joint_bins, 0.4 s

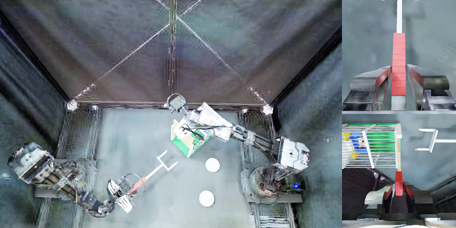R joints -20 5 -17 -9 83 27, 176 -59 312, 25 24 -94, -68 73 0, 14. L joints -37 -3 51 63 52 -126, -44 162 84, 47 -54 -70, -74 -68 2, 19. Camera -175 7 1144, 44 -1 -90, 2 -100 2

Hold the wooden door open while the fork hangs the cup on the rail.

128 128 128 128 128 128 0 44 145 127 94 156 84 0
